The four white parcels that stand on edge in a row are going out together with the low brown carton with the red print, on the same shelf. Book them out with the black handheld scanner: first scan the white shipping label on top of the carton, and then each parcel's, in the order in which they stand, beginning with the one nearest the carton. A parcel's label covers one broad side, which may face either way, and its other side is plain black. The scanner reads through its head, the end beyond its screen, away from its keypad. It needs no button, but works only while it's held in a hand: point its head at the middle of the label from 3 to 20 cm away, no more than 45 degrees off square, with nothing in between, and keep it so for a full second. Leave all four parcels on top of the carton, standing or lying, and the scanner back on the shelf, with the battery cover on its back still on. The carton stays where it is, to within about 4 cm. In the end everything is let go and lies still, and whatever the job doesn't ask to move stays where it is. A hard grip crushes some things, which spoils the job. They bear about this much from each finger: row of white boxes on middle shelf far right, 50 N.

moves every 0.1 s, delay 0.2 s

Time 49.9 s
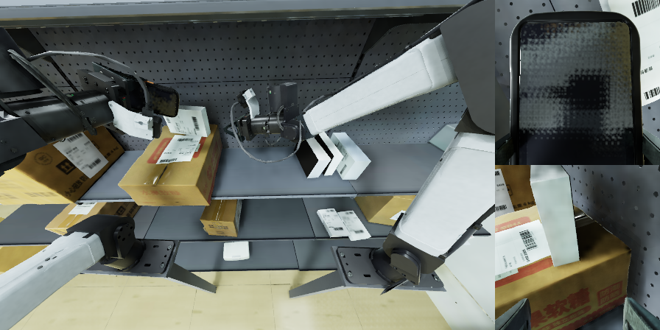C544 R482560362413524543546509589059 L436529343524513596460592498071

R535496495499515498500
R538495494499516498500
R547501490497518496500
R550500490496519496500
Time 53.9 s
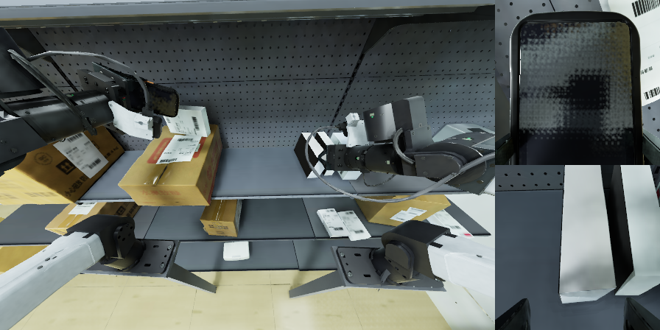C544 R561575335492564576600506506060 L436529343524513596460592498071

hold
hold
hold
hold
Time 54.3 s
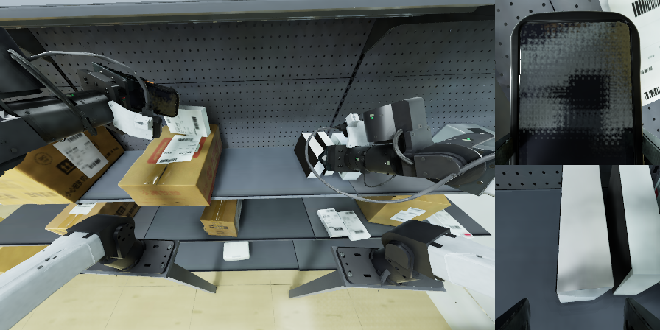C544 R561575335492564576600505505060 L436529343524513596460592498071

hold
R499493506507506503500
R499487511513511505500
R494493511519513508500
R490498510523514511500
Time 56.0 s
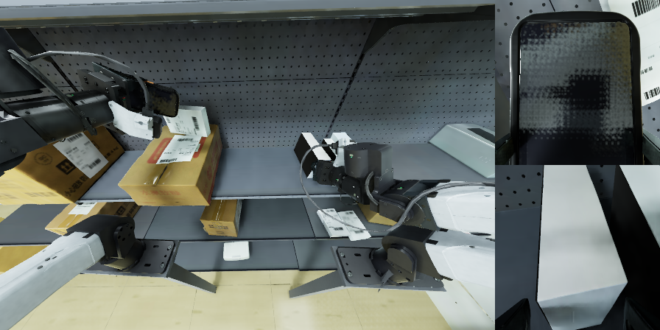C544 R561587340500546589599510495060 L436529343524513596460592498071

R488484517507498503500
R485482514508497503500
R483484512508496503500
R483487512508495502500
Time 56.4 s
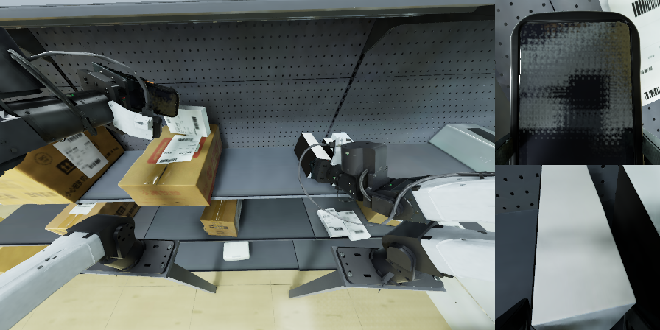C544 R560588343500545589599510495060 L436529343524513596460592498071

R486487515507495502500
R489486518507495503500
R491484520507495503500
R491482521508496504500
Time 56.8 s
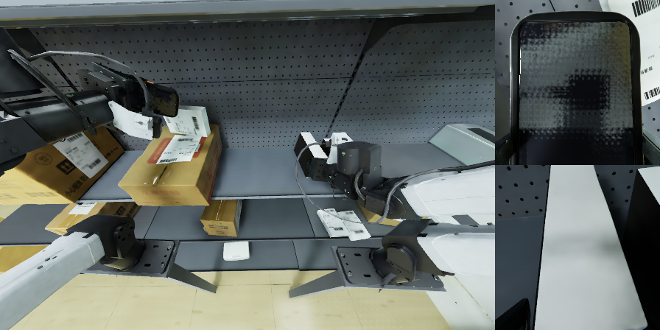C544 R558588345497543590600509499060 L436529343524513596460592498071

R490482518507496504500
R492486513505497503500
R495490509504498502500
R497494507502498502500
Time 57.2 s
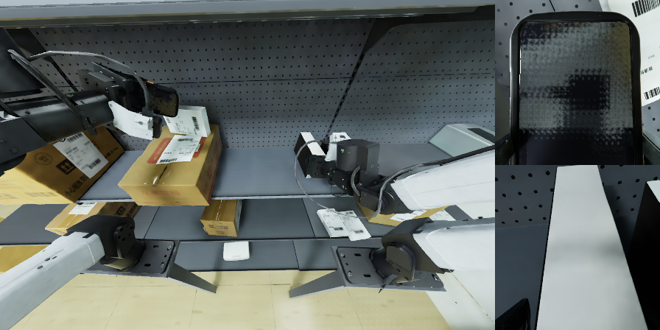C544 R557587348495540591599510500060 L436529343524513596460592498071

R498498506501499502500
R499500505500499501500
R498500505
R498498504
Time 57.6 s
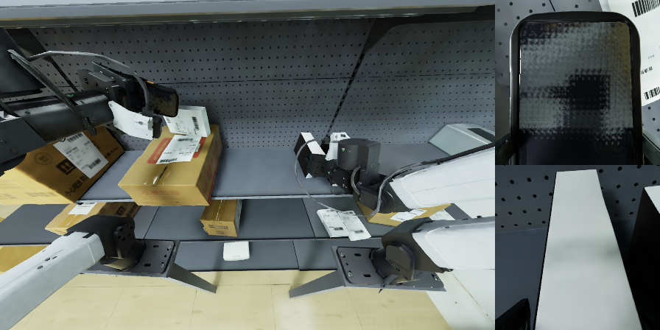C544 R558587349496540591599510500060 L436529343524513596460592498071

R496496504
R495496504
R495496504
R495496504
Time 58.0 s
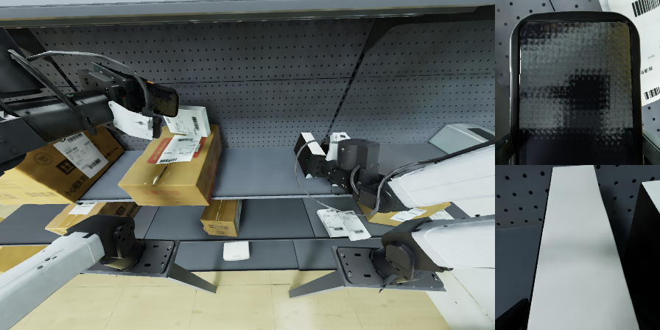C544 R559588349496541591600510499060 L436529343524513596460592498071

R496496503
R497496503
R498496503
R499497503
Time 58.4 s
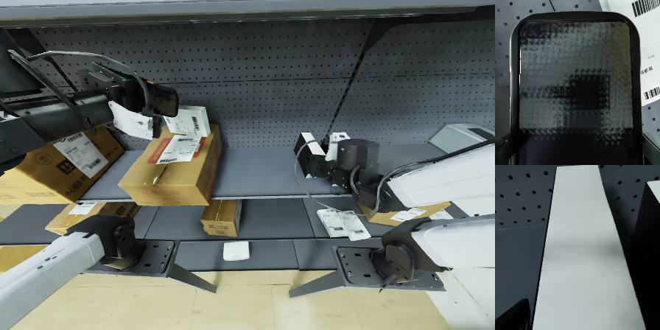C544 R558588349495541591599511501060 L436529343524513596460592498071

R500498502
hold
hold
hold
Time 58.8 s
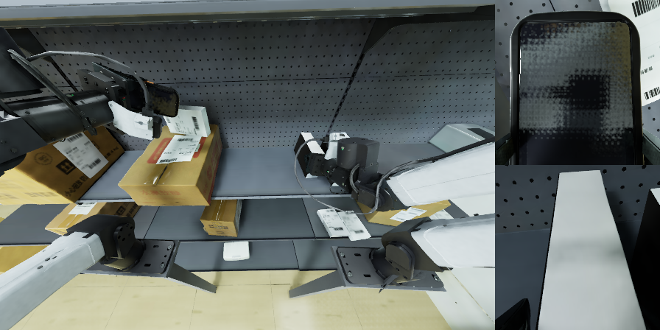C544 R557587350494540592599511501060 L436529343524513596460592498071

R500500500500501500463
R500500500500500500463
R500500500500501500479
R500500499500501500483
R500500499500501500483
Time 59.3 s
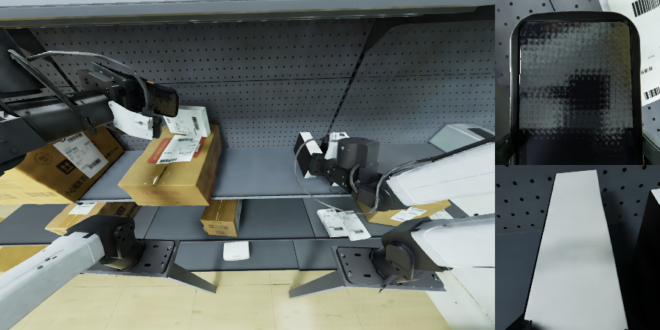C544 R557587350494540592599511501041 L436529343524513596460592498071

R502500500500501500483
R502498498499502499490
R501495497
R496484495499499496490
R490473494501496494490
R483472493504490491490
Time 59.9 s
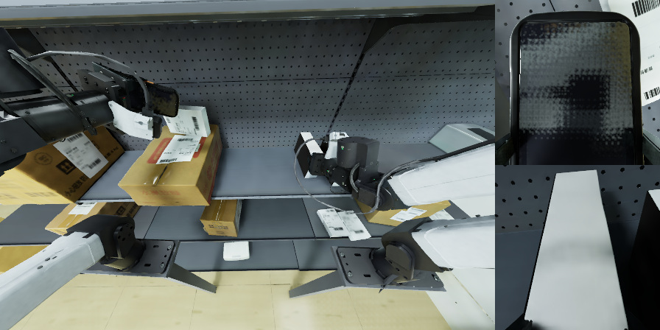C544 R558586349496541591600510500040 L436529343524513596460592498071

R479479491505484487490
R480493489505481482490
R479498488506479481490
R478498487508478481490
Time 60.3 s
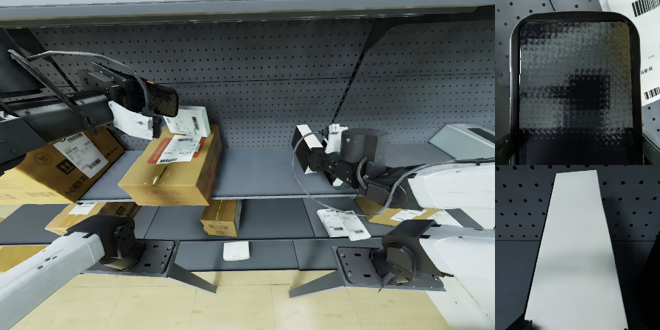C544 R553578347489537592599500512040 L436529343524513596460592498071

R478497486509478481490
R476493487511478482490
R476489488512478483490
R475489488513478483490
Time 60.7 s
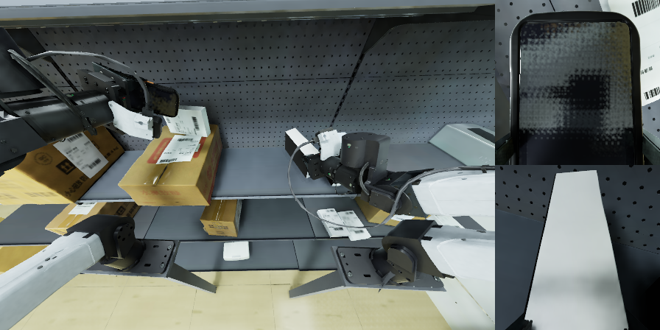C544 R548580344480538590594483529040 L436529343524513596460592498071

R476490487512478483490
R475490486512477483490
R475489485511477483490
R474490485511478483490
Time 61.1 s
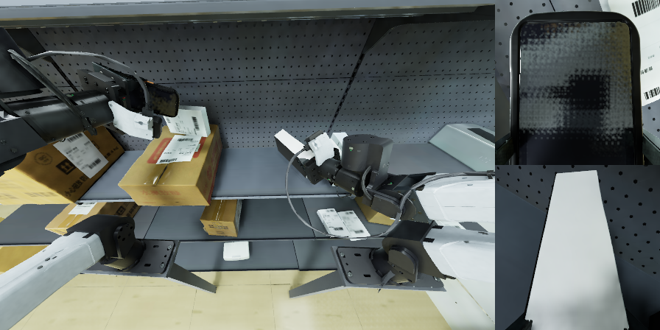C544 R542578341467535588581462545040 L436529343524513596460592498071

R473490485510478482490
R473490485510478482490
R474486487511478483490
R474483487512478484490 L501502499497497502490
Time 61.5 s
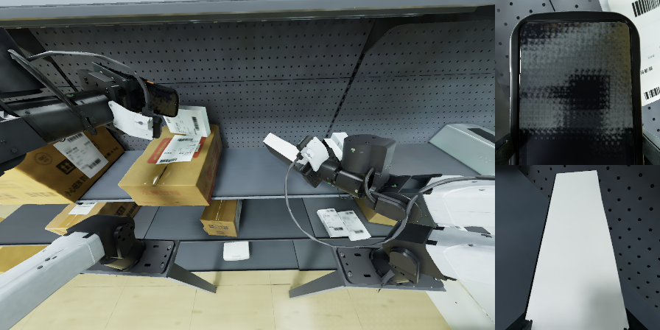C544 R536578337458535583564447555040 L436529343524513596460592498071

R474484487512478484490 L502503499494493505490
R473485486511478483490 L511504495490494508490
R474486486511478483490 L515503493488494511490
R474486486511478483490 L518504490489495516490
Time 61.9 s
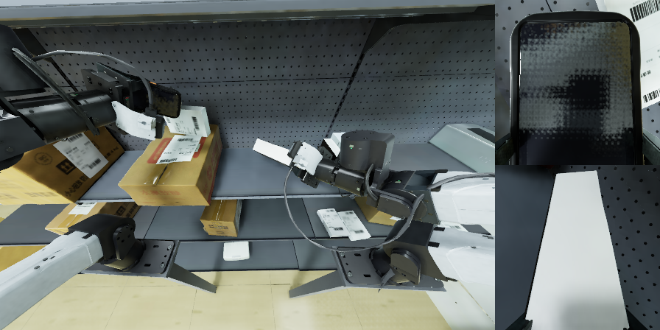C544 R530576334449537577542433561040 L438529343524516596458591496071

R475488486510478483490 L519506488489495520490
R475489485510478483490 L520508488490497523490
R476490485509478483490 L520508489491498524490
R482493488507483488490 L506507493494496519490
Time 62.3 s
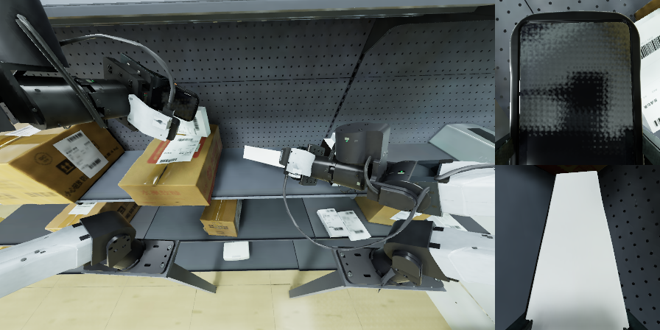C544 R523573331441542569514421560040 L454528338530529591444582492071

R483494488506483488490 L505506494495497519490
R483494487506483488490 L507506494495498518490
R483493488506485490490 L508502494496500516490
R482491488506484491490 L509503495496501513490
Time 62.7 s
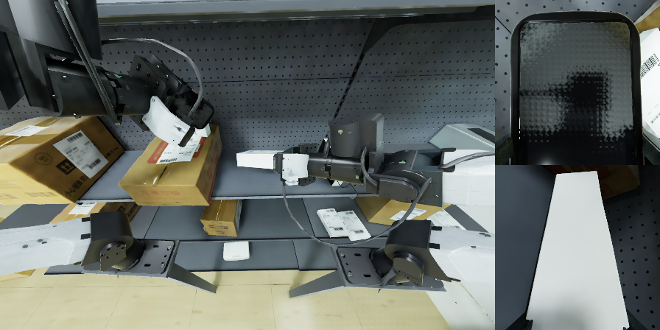C544 R519572328438547562494418556040 L461529336527540588430571489071

R483492488506484490490 L504506496496501512490
R483492489506484491490 L503506496496501511490
R483491489506485492490 L500505496497500509490
R485492489505486493490 L495504497498498507490
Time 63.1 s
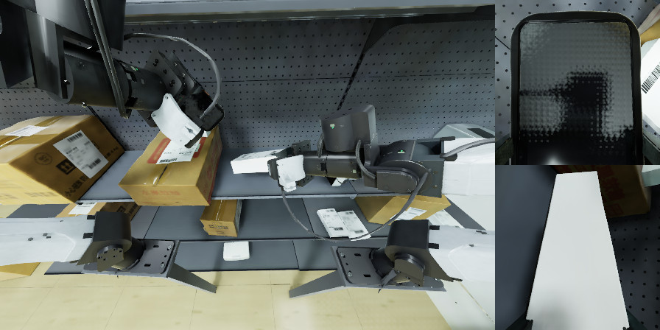C544 R515571326436551557478416550040 L468529335528545585424564491071

R486492489504487493490 L491504498499497506490
R487492490504488494490 L490503499500497505490
R488491492504489495490 L490503500500497505490
R488491493503490496490 L491503500500497505490
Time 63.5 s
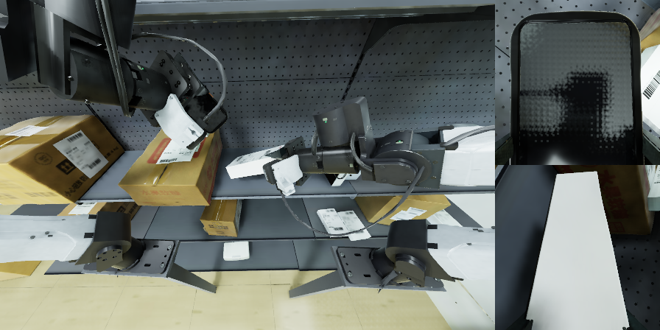C544 R512570324435555552466417544040 L469530334529547584423563491071

R489491494503491497490 L492502500500497505490
R490491494502492499490 L494501500500498503490
R493493494501494501490 L496500500
R494494494500495502490
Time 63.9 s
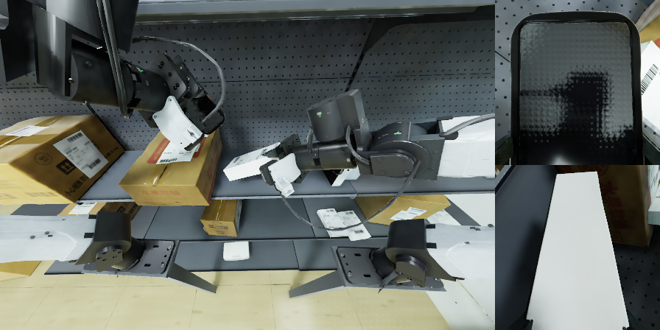C544 R510569324435557550459418540040 L467530334525548584421560490071

R494494495500496502490
R494494495500496502490
R495494496500497502490
R496494497500497502490
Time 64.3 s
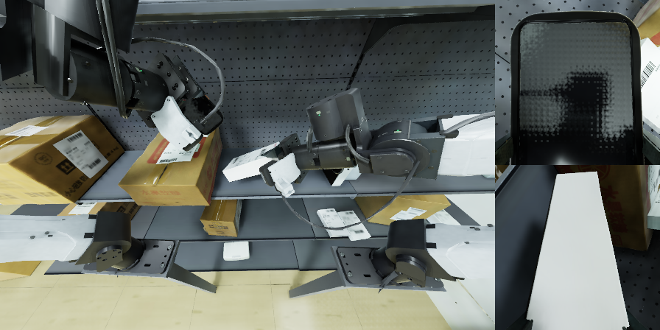C544 R509569323434557549458418539040 L466530334524548584420559489071

R497496498
R499498499
hold
hold
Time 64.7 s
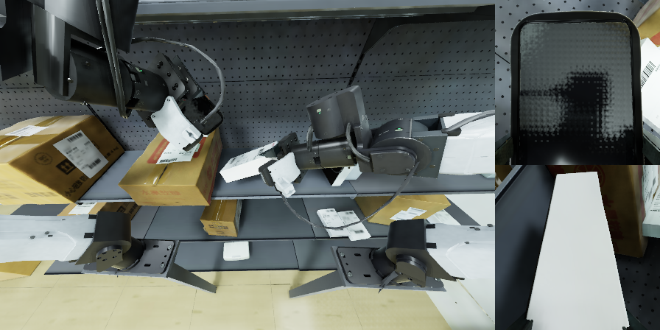C544 R508568323432556547458417538040 L466530334524548584420559489071

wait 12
L502503497499504493490
L504506495498508485490
R499493502496501506490 L499509493497511479490
R497485504492502512490 L496509494497512476490
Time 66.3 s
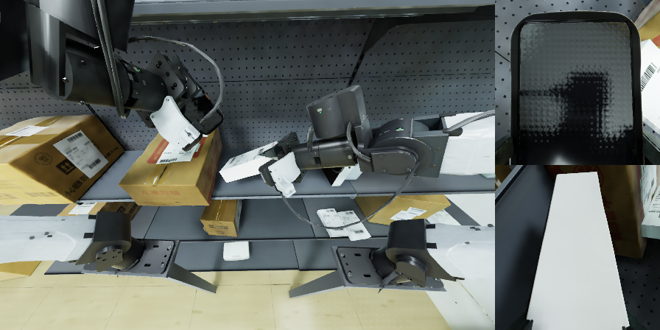C544 R508567323431556547459417538040 L466531333529547583423564491071

R495476507487503518490 L496504496499513474490
R492468510486503522490 L498500497501515472490
R490463511485503524490 L498494500505516472490
R489463511483502524490 L499488501509517471490
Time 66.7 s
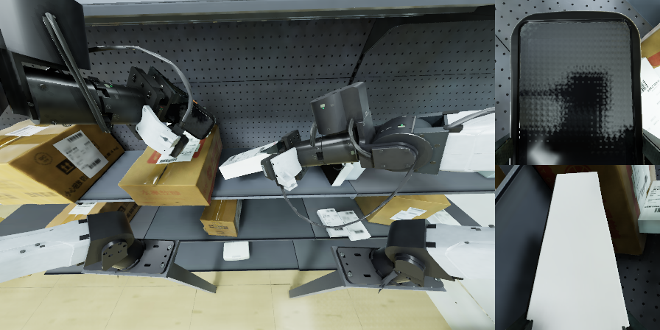C544 R508564325427552545469417547040 L458535333542540581440580491071

R489468511481502523490 L498481501515519474490
R489472512479502521490 L497476499520520477490
R488476511477502520490 L493472494523520486490
R487478512477502519490 L490470487524520494490
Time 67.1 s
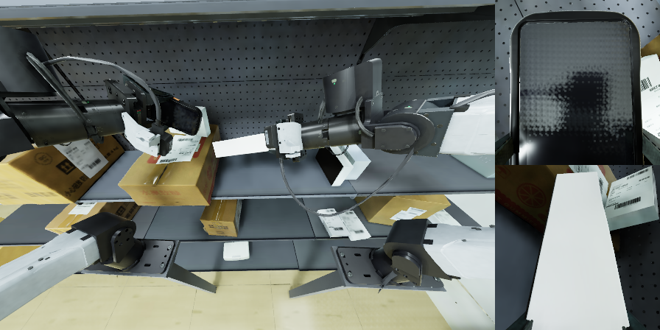C544 R507553329419542542490420560040 L449534336551521584462593500071

R486480513476502519490 L488466480524518502490
R485482514475502518490 L487468476522516508490
R483486514474503516490 L486476480515510509490
R480488514474503515490 L483483487509504508490
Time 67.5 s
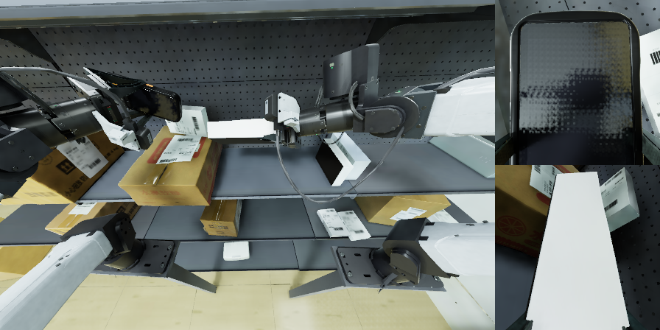C544 R503548334415536537505435576040 L438525335553500585466591522071

R475491513473504513490 L492490492504504505490
R471495513473504512490 L500494495501505502490
R467498515473506510490 L505497497499506500490
R464500515473507509490 L504499498498505499490
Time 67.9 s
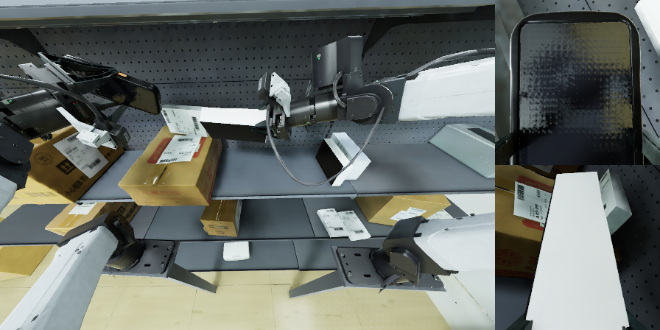C544 R498545340413535534517456588040 L433521332553496585459586530071

R461502514473508508490 L502500500498503499490
R460503515474508506490 L500500501498502498490
R459504513476508505490
R458505512478507504490
